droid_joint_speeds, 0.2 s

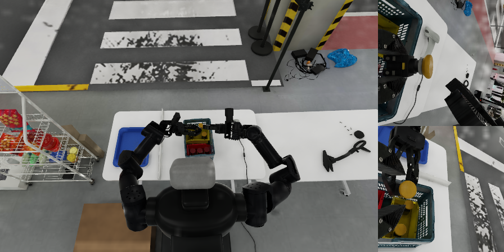R joints -37 -46 31 -103 -110 51 -33, 534 -104 328, 51 55 -66, 25 -83 -50, 51. L joints -54 24 -62 -59 41 13 -51, 549 -51 242, 9 -90 -43, -96 -19 20, 31. Camera -107 9 1489, 49 0 -87, -4 -100 -2

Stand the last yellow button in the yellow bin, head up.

[0.00, 0.00, 0.00, 0.00, 0.00, 0.00, 0.00, 0.45, 0.00, 0.00, 0.00, -0.01, 0.00, 0.01, 0.01, 0.92]
